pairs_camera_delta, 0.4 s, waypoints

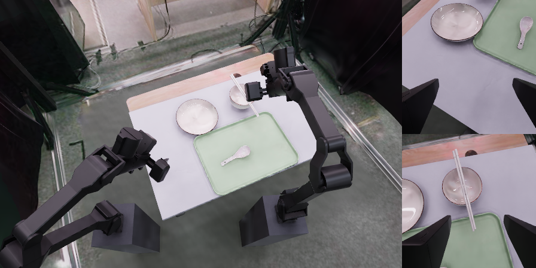R 232 -156 874, -11 -9 99, 98 -17 9, 59. L -149 62 808, 43 -11 89, 78 55 -30, 86. Camera 939, 0 -47 -88

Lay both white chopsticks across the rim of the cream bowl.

R: position x=+3 y=+4 z=-6 rotation rx=+0.4 ry=+0.3 rz=+0.5 grip=+1 | L: position x=+0 y=+0 z=+0 grip=+1
